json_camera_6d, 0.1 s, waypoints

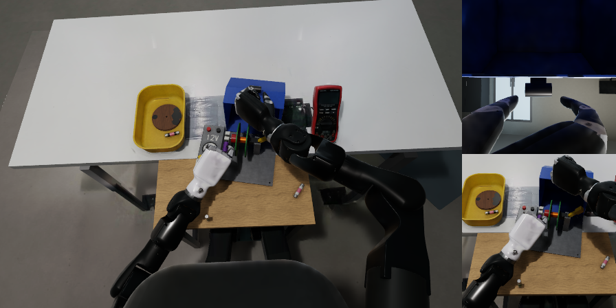R 63 -166 782, 16 -71 68, -99 -12 11, 48, tips -5 79 170, -6 148 178, -16 96 119, -34 97 119, -51 98 109. L -15 -18 854, 22 -64 73, 57 -53 -63, 14, tips -13 98 168, -14 140 175, 1 103 122, 22 107 121, 38 109 117. Camera 853, -5 -40 -91
{"right": {"position": [0.063, -0.166, 0.782], "rotation": [-0.005, 0.693, 0.721, -0.986, -0.121, 0.110], "gripper": 0.048, "thumb": [-0.005, 0.079, 0.170], "index": [-0.006, 0.148, 0.178], "middle": [-0.016, 0.096, 0.119], "ring": [-0.034, 0.097, 0.119], "little": [-0.051, 0.098, 0.109]}, "left": {"position": [-0.015, -0.018, 0.854], "rotation": [-0.793, -0.557, -0.246, 0.567, -0.526, -0.634], "gripper": 0.014, "thumb": [-0.013, 0.098, 0.168], "index": [-0.014, 0.140, 0.175], "middle": [0.001, 0.103, 0.122], "ring": [0.022, 0.107, 0.121], "little": [0.038, 0.109, 0.117]}}

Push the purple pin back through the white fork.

{"right": {"position": [0.062, -0.165, 0.782], "rotation": [-0.007, 0.694, 0.720, -0.986, -0.125, 0.111], "gripper": 0.054, "thumb": [-0.005, 0.080, 0.170], "index": [-0.006, 0.147, 0.178], "middle": [-0.016, 0.096, 0.119], "ring": [-0.034, 0.097, 0.119], "little": [-0.051, 0.098, 0.109]}, "left": {"position": [-0.013, -0.024, 0.856], "rotation": [-0.787, -0.568, -0.242, 0.573, -0.526, -0.628], "gripper": 0.000, "thumb": [-0.013, 0.098, 0.169], "index": [-0.014, 0.140, 0.175], "middle": [0.001, 0.103, 0.121], "ring": [0.022, 0.107, 0.121], "little": [0.038, 0.109, 0.117]}}
